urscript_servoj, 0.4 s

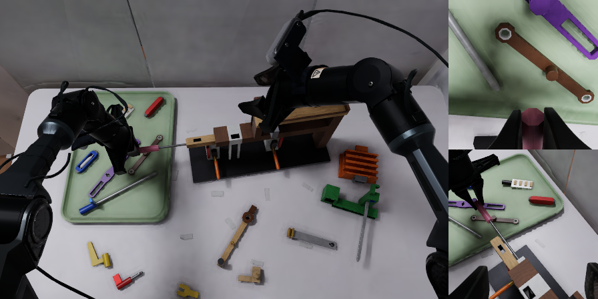R joints 18 104 -100 39 55 -55, 424 -45 320, 34 70 -63, 88 -47 -4, 62. L joints -4 120 -88 -16 58 -95, 419 224 89, 4 -24 -97, 99 14 1, 14. Camera 67 12 864, 41 -1 -91, -1 -100 0
servoj([0.3069, 1.8071, -1.7394, 0.6875, 0.9686, -0.9609]) # right
rq_move(97) # right
servoj([-0.0621, 2.0908, -1.5303, -0.2821, 1.0195, -1.6512]) # left
rq_move(219) # left

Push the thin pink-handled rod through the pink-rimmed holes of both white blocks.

rq_move(95) # right
servoj([-0.1536, 2.1283, -1.5867, -0.2780, 1.0276, -1.7494]) # left
rq_move(228) # left
